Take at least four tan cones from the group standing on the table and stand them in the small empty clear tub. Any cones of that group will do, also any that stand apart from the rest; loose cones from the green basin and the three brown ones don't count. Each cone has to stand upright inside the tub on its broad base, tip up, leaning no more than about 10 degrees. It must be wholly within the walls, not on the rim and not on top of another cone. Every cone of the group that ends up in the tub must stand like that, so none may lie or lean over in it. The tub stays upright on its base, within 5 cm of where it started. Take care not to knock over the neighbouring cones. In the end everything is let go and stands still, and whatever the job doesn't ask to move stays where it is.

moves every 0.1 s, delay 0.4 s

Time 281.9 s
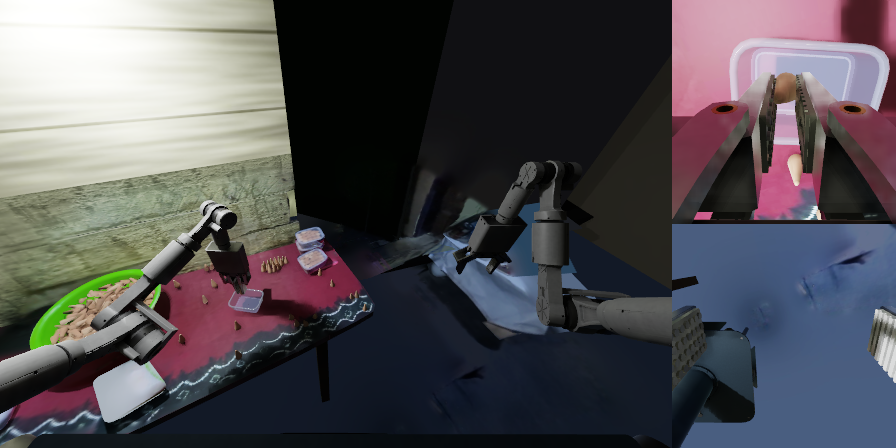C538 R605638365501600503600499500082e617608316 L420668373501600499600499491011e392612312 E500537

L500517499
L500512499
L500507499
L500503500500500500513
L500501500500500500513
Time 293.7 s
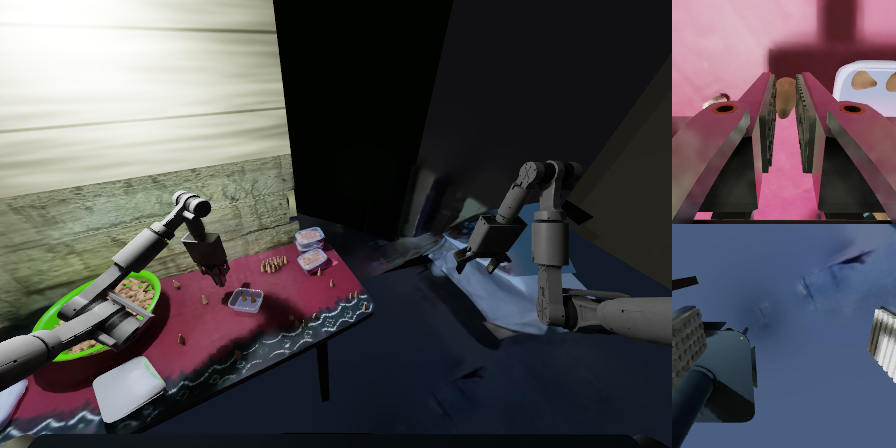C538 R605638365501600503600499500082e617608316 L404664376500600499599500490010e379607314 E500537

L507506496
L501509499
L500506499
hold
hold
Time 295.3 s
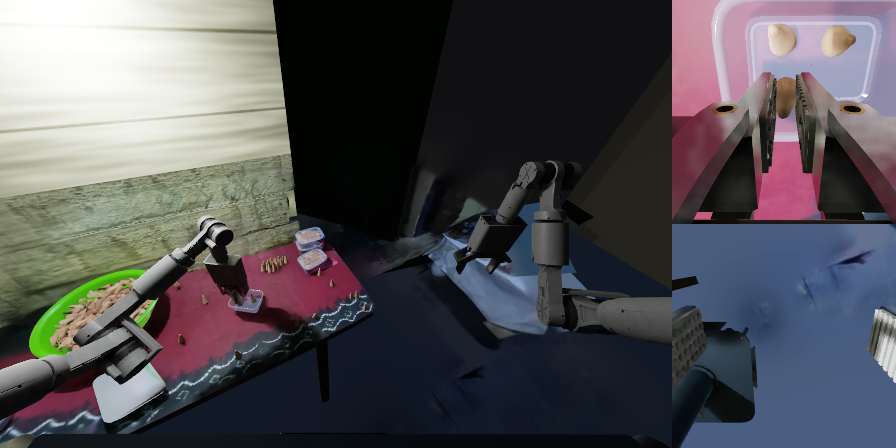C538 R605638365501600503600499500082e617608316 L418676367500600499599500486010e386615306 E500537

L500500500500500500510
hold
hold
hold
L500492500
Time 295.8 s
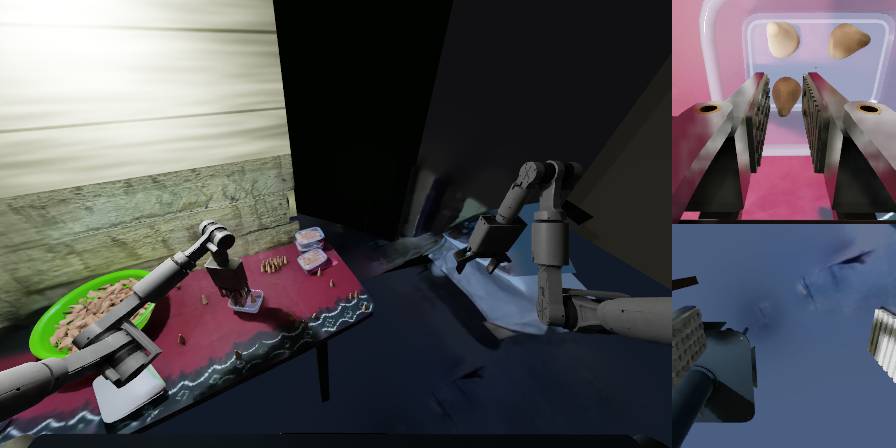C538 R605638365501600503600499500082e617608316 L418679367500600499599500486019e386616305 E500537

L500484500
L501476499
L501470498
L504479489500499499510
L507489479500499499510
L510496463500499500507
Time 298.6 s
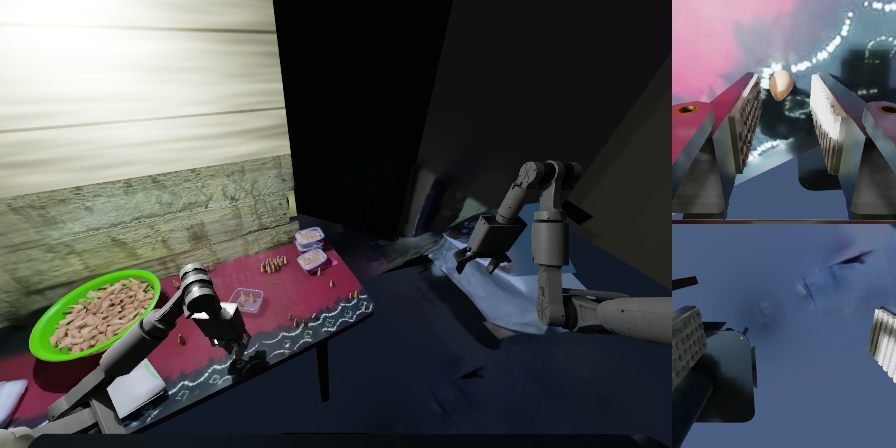C538 R605638365501600503600499500082e617608316 L430676326501600499600499492028e387629280 E500537

L499501499500499500480
L500500500500500500486
hold
hold
hold
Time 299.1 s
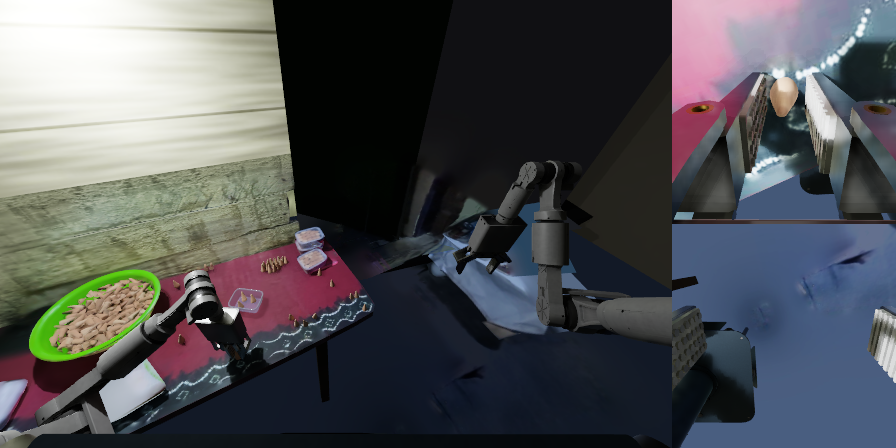C538 R605638365501600503600499500082e617608316 L429681326501600499600499492016e384629279 E500537

L500491499
L500481500
L501470502
L501464503
L501472514
L501482522501501500500
L500491535501502500500
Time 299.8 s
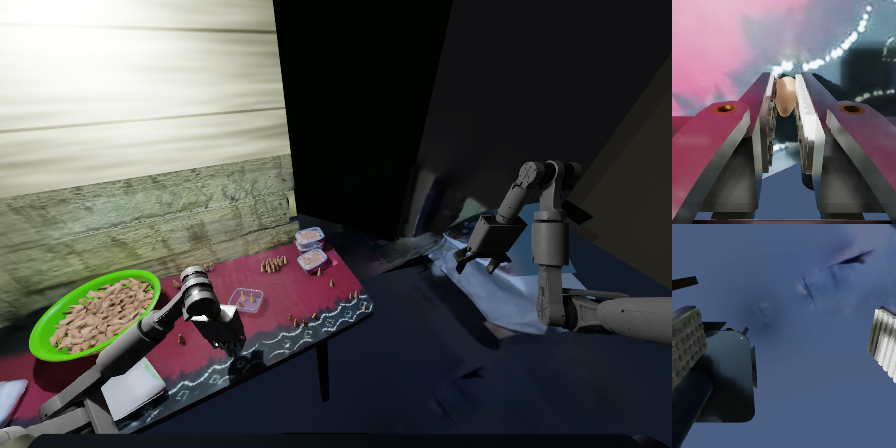C538 R605638365501600503600499500082e617608316 L428676326499600498600501492010e385628282 E500537

L499498545500502500500e495482533
L497499553500502500500e496479536
L496499558
L497500548500501501500
L499499541500502500500
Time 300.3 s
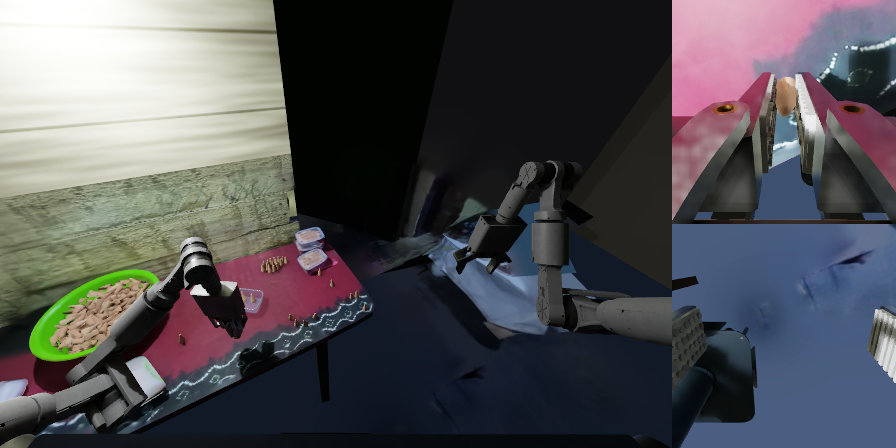C538 R605638365501600503600499500082e617608316 L429665337500600498600499490010e389623294 E500537

L498500528
L498500516
L500505507
L500509502
L499506499
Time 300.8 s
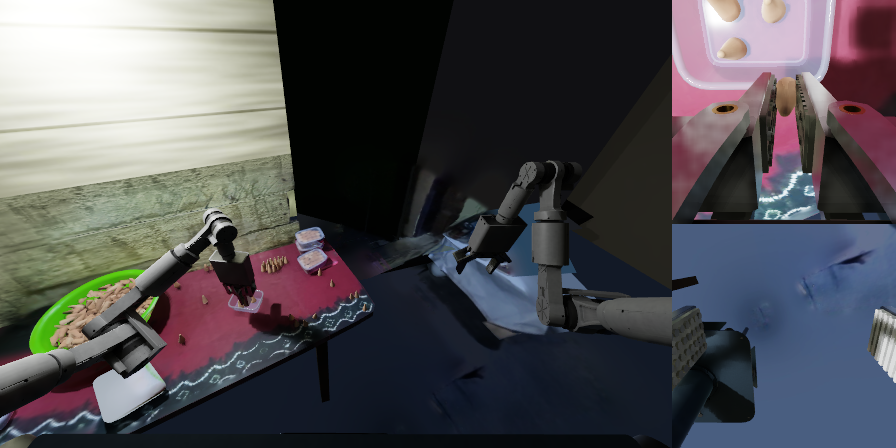C538 R605638365501600503600499500082e617608316 L428666362500600498599499487010e389614309 E500537

hold
hold
hold
L499505501
L498509502
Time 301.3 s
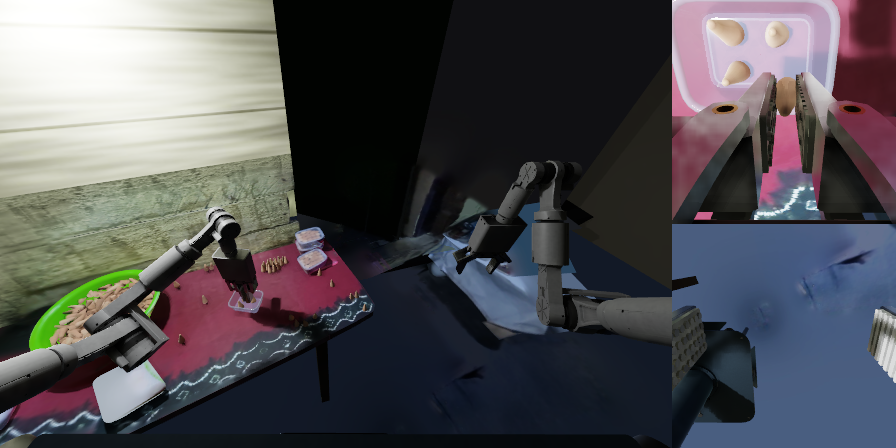C538 R605638365501600503600499500082e617608316 L428668365501600498599499487010e389612311 E500537

L498515501
L499520501
L499520499
L500517499
L500511499
L500507499
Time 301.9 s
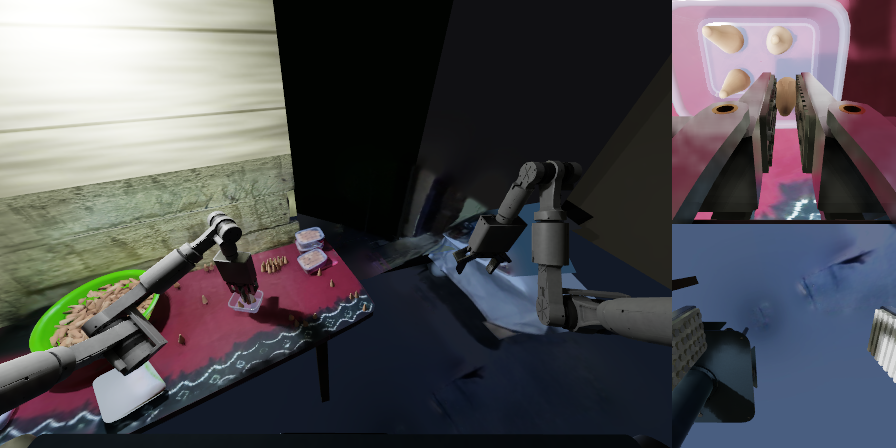C538 R605638365501600503600499500082e617608316 L427672366501600498599499487010e388613310 E500537

L500504500501500500513
L500501500500500500513
L500500499500500500510
hold
hold
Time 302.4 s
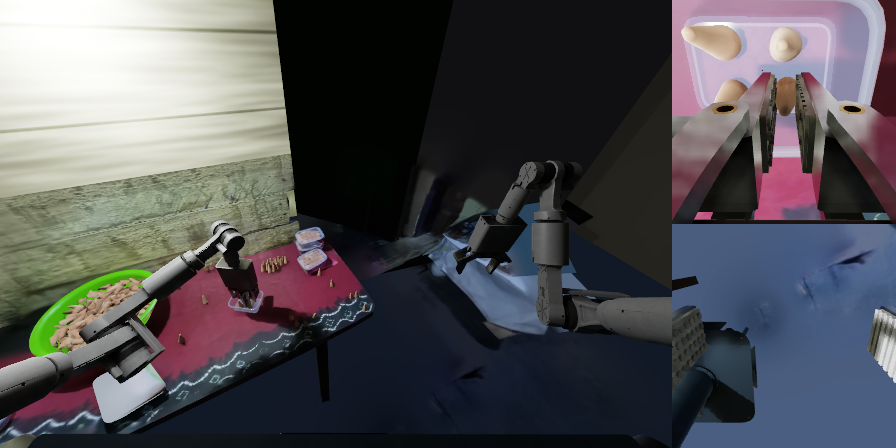C538 R605638365501600503600499500082e617608316 L426679366501600499599499487011e388615308 E500537

hold
hold
L500495500
L500489500
L500479501
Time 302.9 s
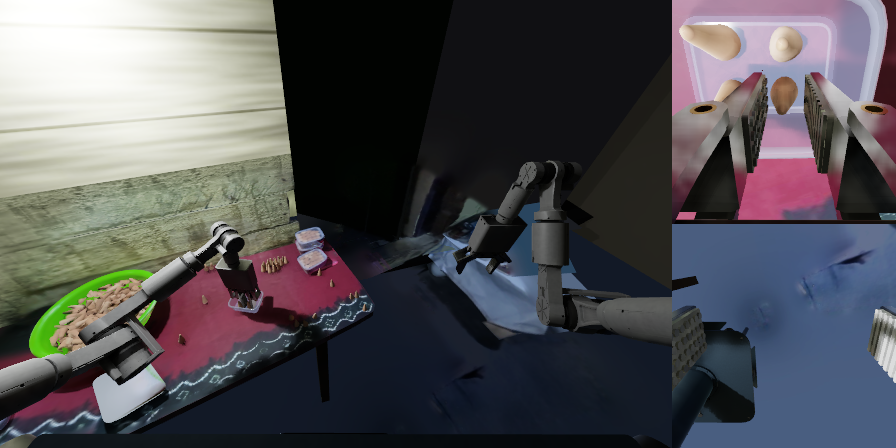C538 R605638365501600503600499500082e617608316 L426679366501600499599499487021e388615308 E500537

L501470501
L498465502500500500540
L494463503500500500540
L492465504501500500540
L490467503501500500530
L494476502500500500519
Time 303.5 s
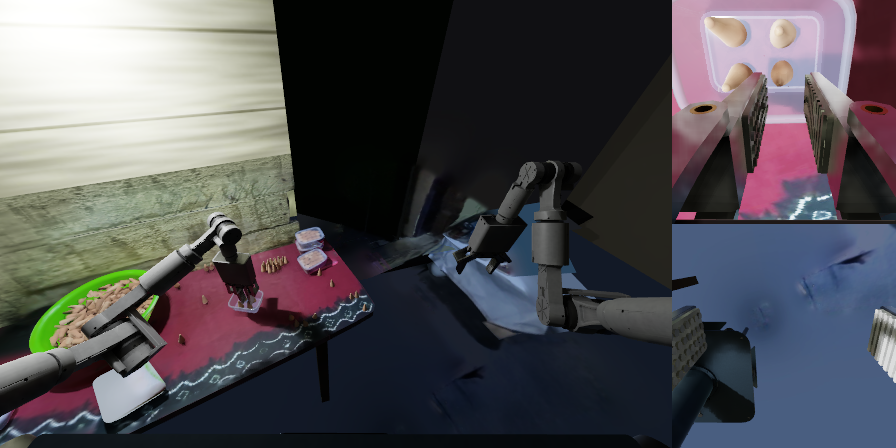C538 R605638365501600503600499500082e617608316 L426669365500600498599500486026e388613310 E500537

L497484502500500500510
L499492501
L500498501
hold
hold
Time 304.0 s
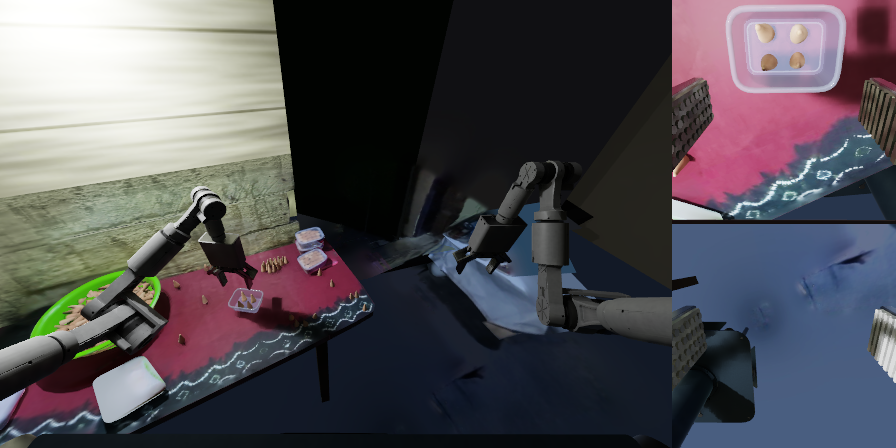C538 R605638365501600503600499500082e617608316 L423653366500600498599500486077e387607316 E500537

hold
hold
hold
hold
hold
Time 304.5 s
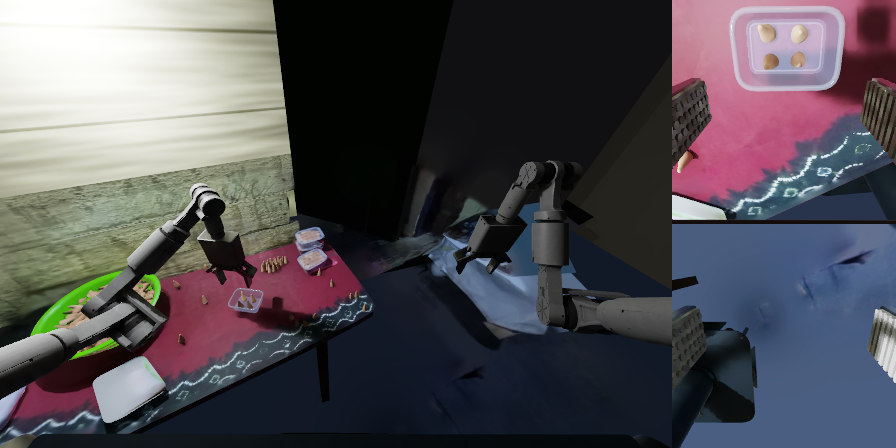C538 R605638365501600503600499500082e617608316 L423652366500600498599500486078e387607317 E500537

hold
hold
hold
hold
hold
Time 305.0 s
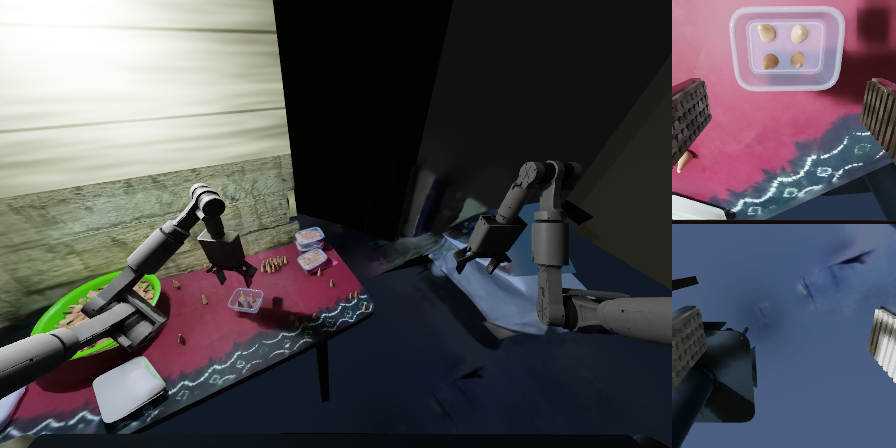C538 R605638365501600503600499500082e617608316 L423652366500600498599500486078e387607317 E500537

hold
hold
hold
hold
hold
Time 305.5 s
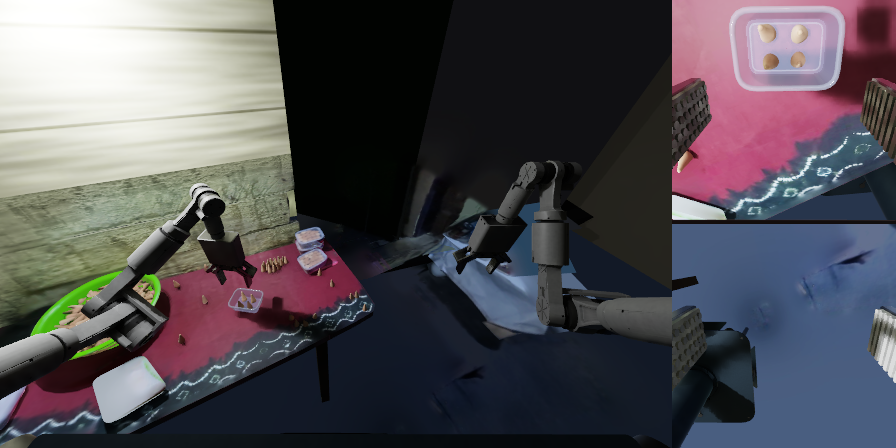C538 R605638365501600503600499500082e617608316 L423652366500600498599500486078e387607317 E500537

done
